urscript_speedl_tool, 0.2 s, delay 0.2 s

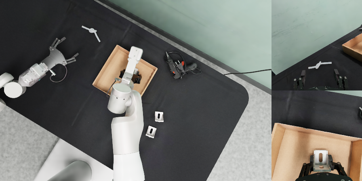R -12 865 140, 16 87 47, 95 0 -32, 35. L -267 808 232, 74 13 66, 59 35 -73, 70. Camera 889, 0 100 7, 100 0 0

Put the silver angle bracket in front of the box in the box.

speedl(in_tool([0.000, 0.005, 0.002, -0.01, 0.00, 0.03]), a=5) # right
rq_move(39) # right
speedl(in_tool([0.000, 0.000, 0.000, 0.00, 0.00, 0.00]), a=5) # left
rq_move(0) # left
